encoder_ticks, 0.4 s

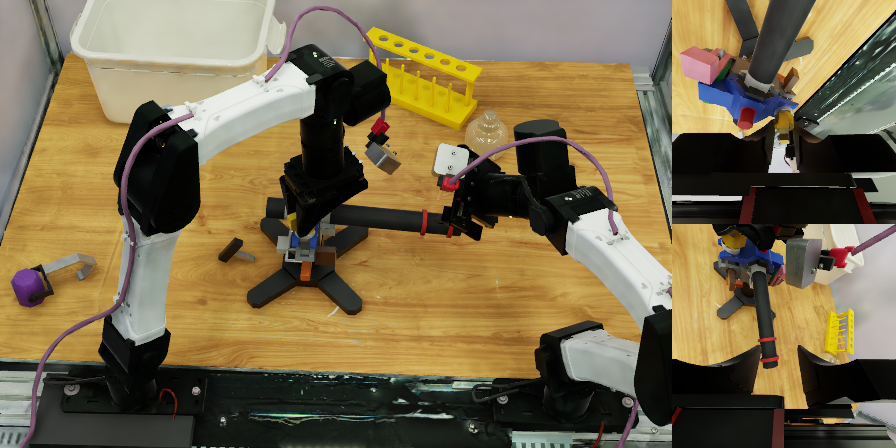R joints 21 48 35 -18 -36 -53, 232 -132 193, 43 80 -41, 85 -20 49, 55. L joints -49 107 102 -86 4 12, 199 69 176, -7 -3 -100, -86 -50 7, 27. Camera -668 0 1199, 64 2 -77, 3 -100 0
2286,2591,2442,1840,1634,1447,55,1488,3270,3208,1071,2091,2180,27

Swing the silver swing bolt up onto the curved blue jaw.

2203,2567,2531,1653,1714,1590,56,1488,3270,3208,1071,2091,2179,0
